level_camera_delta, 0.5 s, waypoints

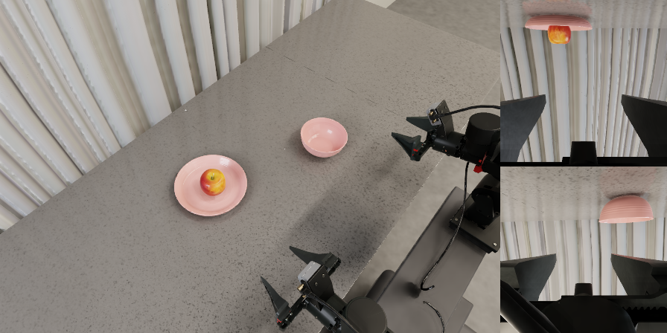R 395 675 618, -70 26 66, -69 -2 -72, 75. L 57 676 252, -72 4 70, -70 1 -72, 84. Camera 792, 0 81 59, 100 0 0

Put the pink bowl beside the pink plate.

R427503543465489479481
